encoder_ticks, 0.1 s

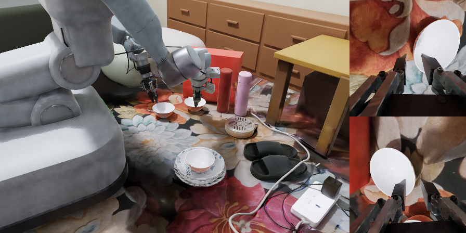R joints -28 80 -31 61 121 -15 50, 496 67 69, 19 33 -92, -47 -80 -38, 25. L joints 47 -36 29 -91 -119 27 -32, 333 200 66, 13 -35 -93, 31 -87 37, 25. Camera -196 -949 758, 42 74 -53, 87 -49 0
1726,2959,1694,2741,3424,1878,2621,25,2579,1642,2379,1008,693,2356,1683,25

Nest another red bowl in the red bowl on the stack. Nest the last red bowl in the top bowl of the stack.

1728,2971,1690,2715,3418,1875,2607,26,2576,1626,2383,1026,702,2357,1689,26
